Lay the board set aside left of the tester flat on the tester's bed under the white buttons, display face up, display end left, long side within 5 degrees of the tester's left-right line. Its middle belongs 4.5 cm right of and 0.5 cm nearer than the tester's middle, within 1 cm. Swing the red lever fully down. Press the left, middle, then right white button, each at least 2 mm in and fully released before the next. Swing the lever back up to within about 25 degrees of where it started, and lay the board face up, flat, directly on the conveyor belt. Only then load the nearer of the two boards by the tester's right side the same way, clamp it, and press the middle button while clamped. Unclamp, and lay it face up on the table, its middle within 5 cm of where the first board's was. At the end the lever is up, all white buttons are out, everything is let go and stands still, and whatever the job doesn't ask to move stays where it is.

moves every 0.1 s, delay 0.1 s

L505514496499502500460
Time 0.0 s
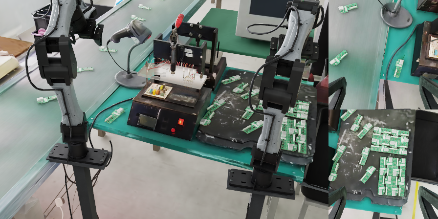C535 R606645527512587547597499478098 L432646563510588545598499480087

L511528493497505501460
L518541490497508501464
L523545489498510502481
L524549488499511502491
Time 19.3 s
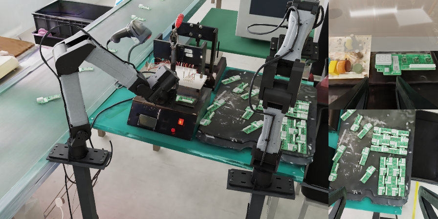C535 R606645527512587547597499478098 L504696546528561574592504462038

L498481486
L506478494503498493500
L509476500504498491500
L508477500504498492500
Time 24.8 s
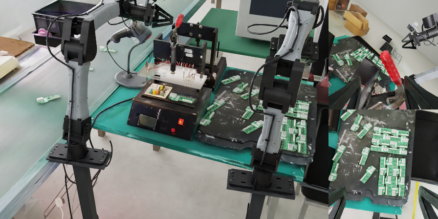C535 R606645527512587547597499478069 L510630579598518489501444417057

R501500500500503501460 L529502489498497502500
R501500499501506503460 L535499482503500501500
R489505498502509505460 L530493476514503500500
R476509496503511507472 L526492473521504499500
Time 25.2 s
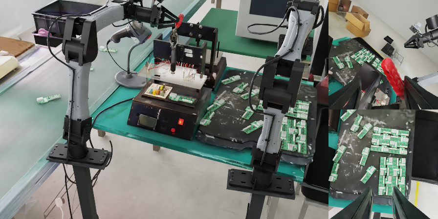C535 R604646527512587547597501474006 L519632575597519488500448415057

R461514493505511509488 L511487475530503497500
R453514492508512509500 L500482475537503496500
R449515492509513509500 L496484473540503497500
R449516493510514510500 L495486473542502497500
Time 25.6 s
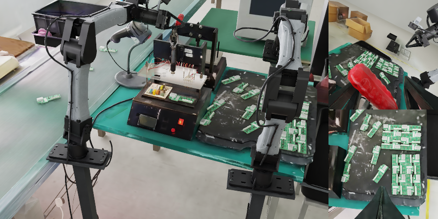C535 R589650526507585553596509472000 L519630571598520491497471404057

R450517495510514510500 L493490472543502497500
R452517496510515511500 L492489469544503497500
R452517498511514511500 L492492467544504498500
R452517498511514511500 L492494467544504498500
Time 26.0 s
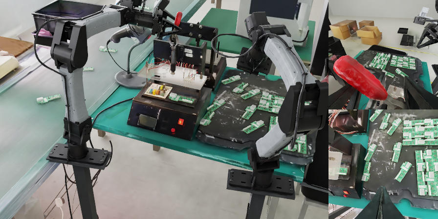C535 R565657525499578563593523473000 L515631564598521501497516401057

R450517497510512510500 L492498467544505499500
R449517498510510510500 L493503468543505500500
R447517503508507508500 L494508471543506500500
R447517507506505506500 L495512473542506501500
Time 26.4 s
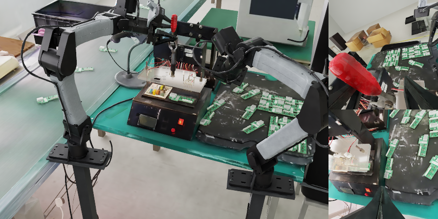C535 R543662525491570570591535477000 L511634555598520504493555417057

R450514517504504504500 L496515479542506501500
R452512524502503501500 L496517484542506502500
R464509528 L498520488538506502500
R471503531503502502500 L500522491535506502500
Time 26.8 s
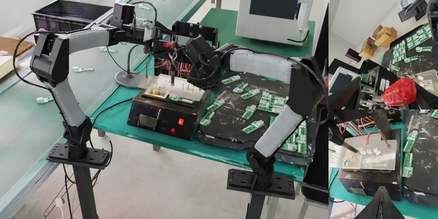C535 R527670532491571570591534476000 L510642552598520506487581443057

R487503528503502503500 L501524494527505502500
R498505525503502502500 L501529495520504503500
R504505522503502502500 L501533497513502503500
R505510518502501501500 L502536499509501504500
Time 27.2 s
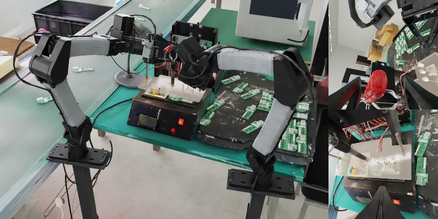C535 R525670540490567573588540475000 L509650551598520506484591461058

R504512510 L501541501504500506500
R503511504498499498500 L501550500499500507500
R502507501 L500550498494500508500
R502505501 L500552496489499510500
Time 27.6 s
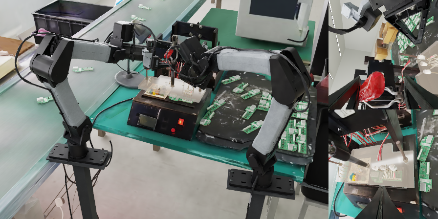C535 R526672542490567573588540475000 L509654553598517509486595474058

R502505501 L500551495486499511500
R502505501 L499548495486499510500
R502504500 L499545495486499510500
R501503500 L499545495486499510500
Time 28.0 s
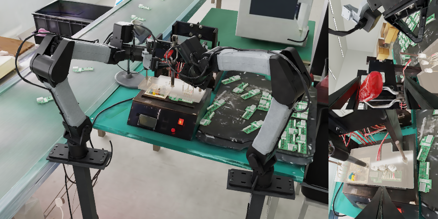C535 R526673542490568573588540475000 L509654553598517509486596475058

L499545495486499510500
L499547495486499510500
L499547495485499510500
L499546495485499510500
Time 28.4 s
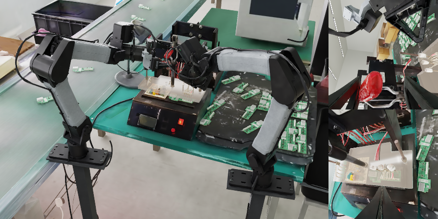C535 R526673542490568573588539475000 L509654553598517509486596475058

L499546495485499510500
R497503507501501501500 L499546495485499510500
R495505514502502502500 L499547495485499510500
R493508521503503503500 L499547494485499510500
R491509524504504504500 L500547494485499510500
R491507523505503504500 L500546495485499510500
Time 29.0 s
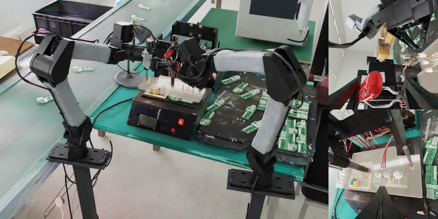C535 R523675549489564576586545475000 L509654553598517509486596475058

R492506521505503504500 L499546495485499510500
R495506515503502502500 L499546495485499510500
R497507510 L499547495485499510500
R499509505499501499500 L499547495485499510500
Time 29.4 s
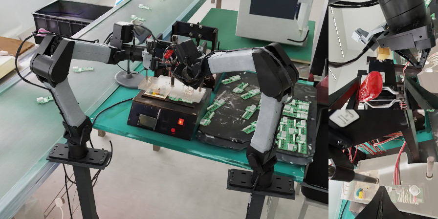C535 R520678555489561579584549475000 L509654553598517509486596475058

R499510503498501498500 L499547495485499510500
R500510501498501498500 L499546495485499510500
R500510501498501498500 L499546494485499510500
R500513500497501497500 L500546494485499510500
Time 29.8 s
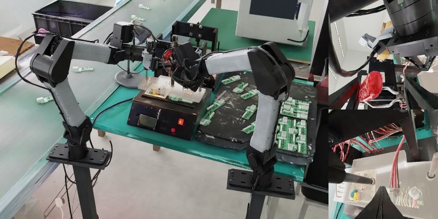C535 R520681556490562578584547474000 L509654553598517509486596475058

R500519500496501496500 L499547495485499510500
R500518500496501496500 L499546495485499510500
R500518500496500496500 L499546495485499510500
R500518499495500496500 L499546495485499510500
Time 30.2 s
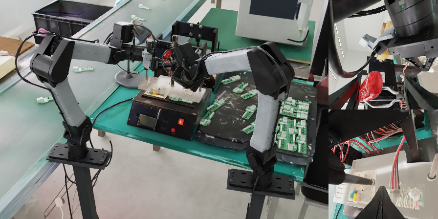C535 R520681556490562578584547474000 L509654553598517509486596475058

R500518499495500496500 L499547494485499510500
R500518499495500496500 L499547494485499510500
R500518499495500496500 L499547495485499510500
R500518498495500496500 L499546495485499510500
R500518498495500496500 L499546495485499510500
R500504498498500499500 L500546495485499510500
R500489498502500502500 L499546494485499510500
R503481497503500503500 L499547495485499510500
R507473496504501504500 L499547495485499510500
R511476494502501503500 L499546495485499510500
R515484494500502500500 L499546495485499510500
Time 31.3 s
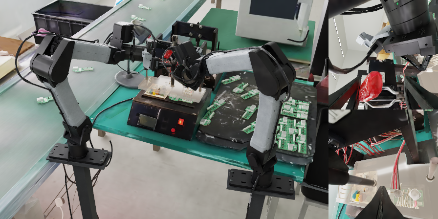C535 R522677555490560579584548474000 L509654553598517509486596475058

R511496495498502498500 L499547494485499510500
R507503495497501498500 L500547494485499510500
R504505497497501498500 L500546494485499510500
R503508498496501497500 L499545495485499510500
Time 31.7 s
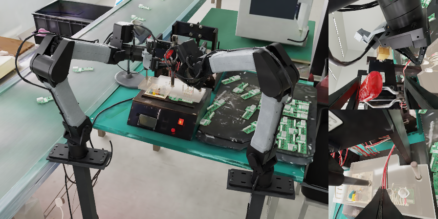C535 R524678554493563577584545471000 L509654553598517509486596475058

R502511498496500497500 L499546495485499510500
R501511499497500497500 L499547495485499510500
R501513500496500497500 L499547495485499510500
R501519499495500496500 L499547495485499510500
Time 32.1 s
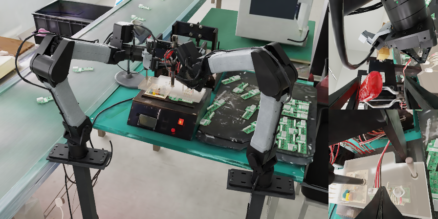C535 R525681554494565576586542470000 L509654553598517509486596475058

R501518499495500496500 L499546495485499510500
R501518499495500496500 L499546494485499510500
R501518499495500496500 L499546494485499510500
R501518499495500496500 L499547495485499510500
R501518499495500496500 L499546495485499510500
R501518499495500496500 L499546495485499510500
R501518499495500496500 L500546494485499510500
R501518499495500496500 L499547494485499510500
R501503499499500499500 L499547495485499510500
R501488499502500502500 L499546495485499510500
R504481498503501503500 L499546495485499510500
R507473497505501505500 L499546495485499510500
R512476496503502503500 L499546494485499510500
R515484494500502501500 L500547494485499510500
